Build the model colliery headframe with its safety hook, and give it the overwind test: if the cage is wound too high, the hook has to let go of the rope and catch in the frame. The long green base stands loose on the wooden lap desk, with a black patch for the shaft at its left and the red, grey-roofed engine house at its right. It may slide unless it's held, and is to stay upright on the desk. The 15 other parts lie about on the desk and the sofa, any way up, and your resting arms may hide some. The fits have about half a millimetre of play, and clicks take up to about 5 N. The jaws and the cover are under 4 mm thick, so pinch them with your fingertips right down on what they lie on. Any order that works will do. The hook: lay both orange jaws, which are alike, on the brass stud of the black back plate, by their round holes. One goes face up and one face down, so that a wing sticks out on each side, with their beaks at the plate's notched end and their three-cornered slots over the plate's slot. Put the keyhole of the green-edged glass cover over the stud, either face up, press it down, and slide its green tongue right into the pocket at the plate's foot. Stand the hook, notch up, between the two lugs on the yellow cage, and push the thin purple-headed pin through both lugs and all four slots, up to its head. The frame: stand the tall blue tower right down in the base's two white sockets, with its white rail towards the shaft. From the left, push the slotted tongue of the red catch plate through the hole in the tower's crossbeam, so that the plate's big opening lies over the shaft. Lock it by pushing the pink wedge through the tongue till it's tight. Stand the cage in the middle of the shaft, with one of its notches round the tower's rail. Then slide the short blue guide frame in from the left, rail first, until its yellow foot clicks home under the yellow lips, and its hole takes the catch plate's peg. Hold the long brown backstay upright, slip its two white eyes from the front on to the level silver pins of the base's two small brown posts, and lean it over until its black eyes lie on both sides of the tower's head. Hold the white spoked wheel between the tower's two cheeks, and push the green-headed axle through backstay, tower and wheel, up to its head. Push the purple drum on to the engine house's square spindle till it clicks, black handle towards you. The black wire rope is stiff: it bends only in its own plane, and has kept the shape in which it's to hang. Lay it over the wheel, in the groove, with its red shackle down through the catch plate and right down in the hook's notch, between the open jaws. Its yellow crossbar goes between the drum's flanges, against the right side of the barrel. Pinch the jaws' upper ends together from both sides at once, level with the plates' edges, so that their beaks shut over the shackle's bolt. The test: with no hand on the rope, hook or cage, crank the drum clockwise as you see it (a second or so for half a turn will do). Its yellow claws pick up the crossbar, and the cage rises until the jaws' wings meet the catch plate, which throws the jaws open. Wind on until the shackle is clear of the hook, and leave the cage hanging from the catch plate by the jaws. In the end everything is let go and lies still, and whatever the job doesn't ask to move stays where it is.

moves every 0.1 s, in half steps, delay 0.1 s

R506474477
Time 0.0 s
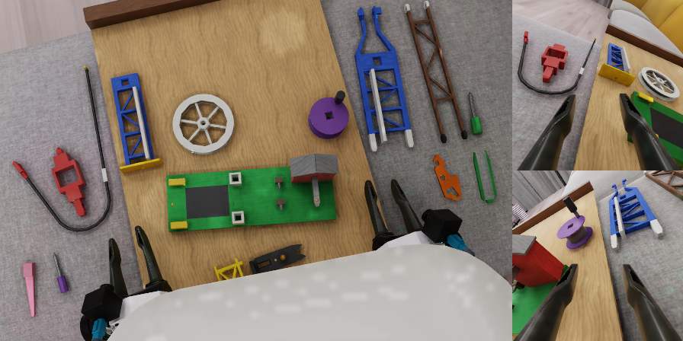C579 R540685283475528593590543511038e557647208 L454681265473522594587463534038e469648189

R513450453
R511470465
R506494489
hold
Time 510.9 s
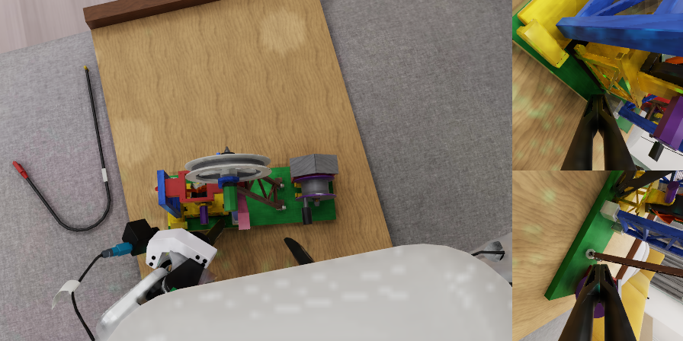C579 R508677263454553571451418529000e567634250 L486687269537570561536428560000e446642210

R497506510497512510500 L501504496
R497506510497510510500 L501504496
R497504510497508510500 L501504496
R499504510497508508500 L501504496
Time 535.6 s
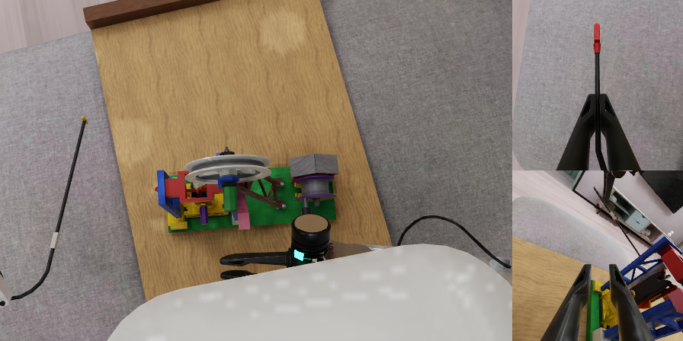C579 R487665253401511508500438578015e567640242 L413666256480586547593501537004e420601201

L463420436481524491497
L467424436479524489497
L469428439479522489497
L490456460485518492497
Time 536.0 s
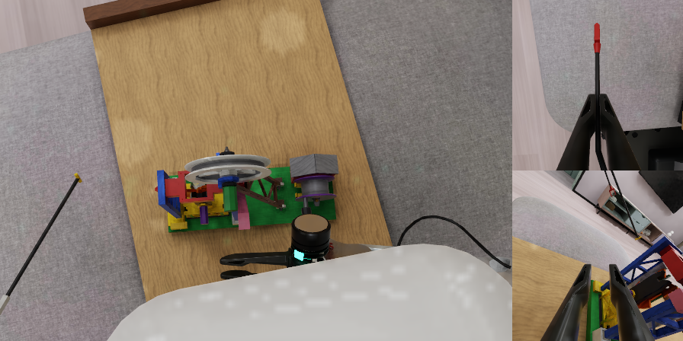C579 R487665253401511508500438578015e567640242 L406650242497594534598497518003e422594186

L513482482489512494497
L526492488489512494497
L526494488489514494497
L525498496491512495497
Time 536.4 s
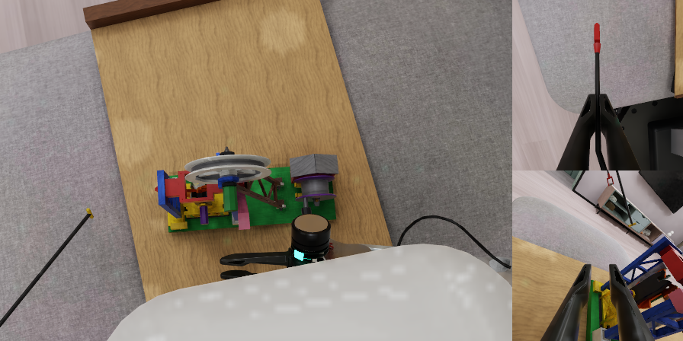C579 R487665253401511508500438578015e567640242 L409646237505597525599493508004e423593183

L526502504495508495497
L529504506494506497497
L529504506492508497497
L527504508493508495497
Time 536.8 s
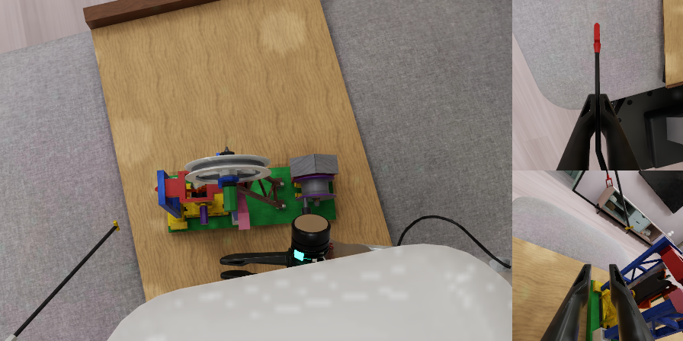C579 R487665253401511508500438578015e567640242 L415646238509598520600490502004e423593184

L527504508493508495497
L525504506494508497497
L523500509494506497497
L520498515492506497497
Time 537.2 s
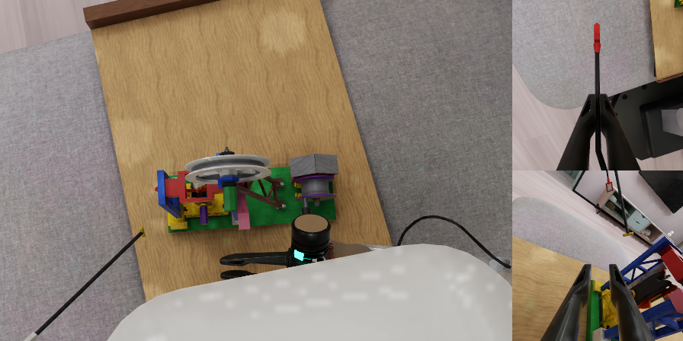C579 R487665253401511508500438578015e567640242 L420647239513598515599487497004e422594187

L521496519494508497497
L521494521494508497497
L521494521495508495497
L519496521495506495497
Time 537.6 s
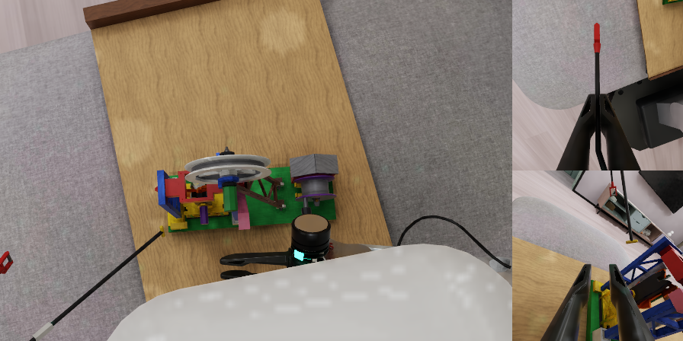C579 R487665253401511508500438578015e567640242 L425646243516598509599485492004e420595192

L517496519494506497497
L512496512496506499497
L512496512496504497497
L512496514496504497497
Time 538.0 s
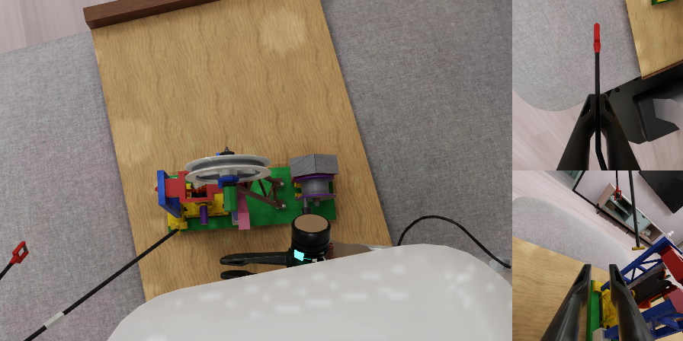C579 R487665253401511508500438578015e567640242 L428645246518598504598482489004e420596196

L512496514
L510496514498504498497
L510496512496504497497
L509496509496504499497
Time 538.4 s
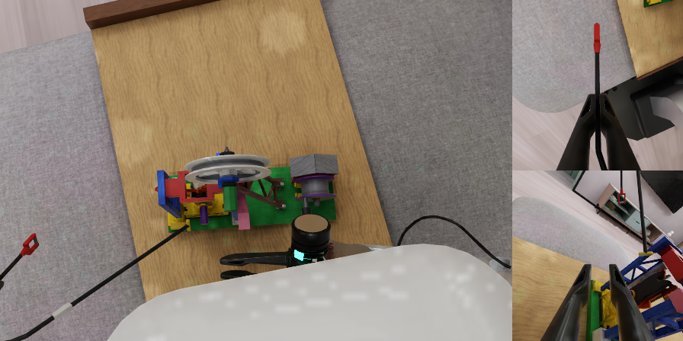C579 R487665253401511508500438578015e567640242 L430645248520598502597480486004e419597199

L509496509
L507496509498502498497
L507498509
L507498507498502500497
